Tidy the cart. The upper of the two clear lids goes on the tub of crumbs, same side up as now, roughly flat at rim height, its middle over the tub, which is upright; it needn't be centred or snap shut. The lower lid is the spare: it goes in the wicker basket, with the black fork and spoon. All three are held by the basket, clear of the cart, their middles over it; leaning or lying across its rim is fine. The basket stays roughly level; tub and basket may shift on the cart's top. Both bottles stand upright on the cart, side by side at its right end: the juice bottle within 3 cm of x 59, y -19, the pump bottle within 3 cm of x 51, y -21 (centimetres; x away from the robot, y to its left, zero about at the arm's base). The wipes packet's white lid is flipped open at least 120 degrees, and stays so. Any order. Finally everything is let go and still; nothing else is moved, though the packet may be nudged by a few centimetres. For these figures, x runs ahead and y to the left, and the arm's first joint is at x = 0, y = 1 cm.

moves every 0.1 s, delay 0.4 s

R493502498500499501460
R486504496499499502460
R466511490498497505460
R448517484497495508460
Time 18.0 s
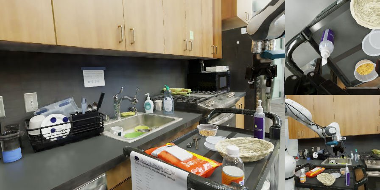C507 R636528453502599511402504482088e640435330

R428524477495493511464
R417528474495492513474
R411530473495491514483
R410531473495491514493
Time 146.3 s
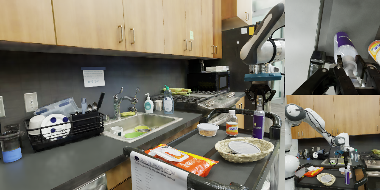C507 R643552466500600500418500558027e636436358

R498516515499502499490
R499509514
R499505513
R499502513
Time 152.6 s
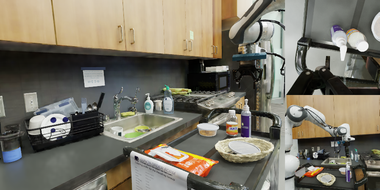C507 R635529478498600501418498557063e634437360

R501496495
R499497496
R498499497
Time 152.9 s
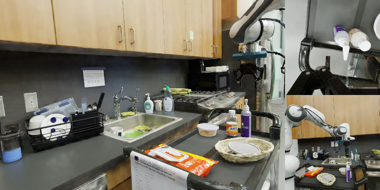C507 R636528477500600500419500559063e634436359

done
